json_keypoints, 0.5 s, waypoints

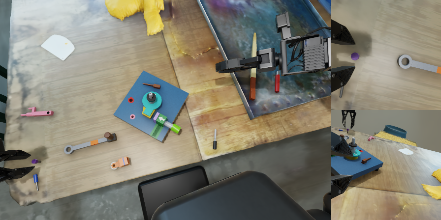R 442 -225 171, 31 82 -48, 18 -55 -82, 35. L 313 500 51, 7 -24 -97, -97 -26 -1, 41. Camera 170 38 709, 31 -8 -95, -25 -97 0
{"right": {"points": [404.5, -323.2, 228.4, 437.3, -209.9, 193.1, 447.1, -239.9, 148.4]}, "left": {"points": [304.4, 528.6, 167.0, 283.3, 492.6, 50.5, 342.2, 508.2, 50.9]}}

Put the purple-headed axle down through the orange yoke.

{"right": {"points": [404.4, -323.1, 228.4, 437.2, -209.8, 193.1, 447.1, -240.1, 148.0]}, "left": {"points": [304.8, 525.3, 158.5, 283.8, 489.0, 42.1, 342.0, 504.4, 42.4]}}
